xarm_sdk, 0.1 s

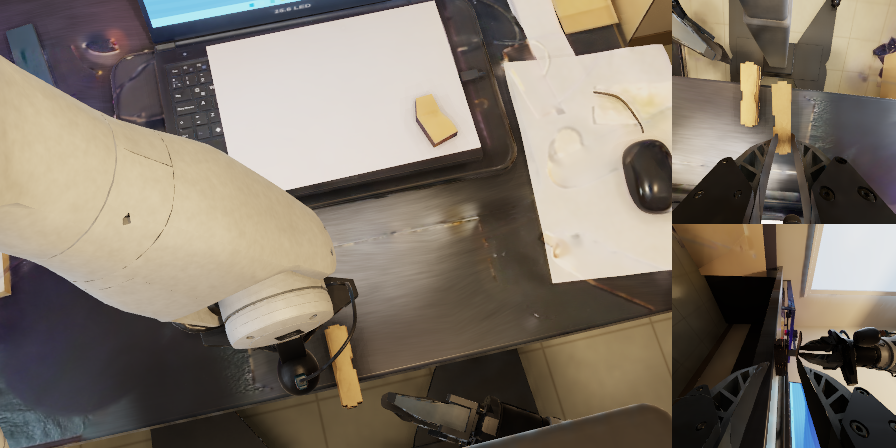R 149 -35 13, 51 86 0, 0 0 100, 40. L 243 59 60, 1 0 -100, -9 100 0, 20. Camera 102 39 817, 31 -7 -95, -23 -97 0
right.set_servo_cartesian([148.7, -35.0, 13.0, 90.1, 0.1, 149.1])
right.set_gripper_position(416)
left.set_servo_cartesian([243.3, 58.6, 59.9, -179.9, 0.4, -174.6])
left.set_gripper_position(211)

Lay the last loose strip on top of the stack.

right.set_servo_cartesian([148.9, -34.9, 12.9, 90.2, 0.1, 149.1])
right.set_gripper_position(429)
left.set_servo_cartesian([241.9, 52.3, 58.8, -179.9, 0.4, -175.8])
left.set_gripper_position(146)
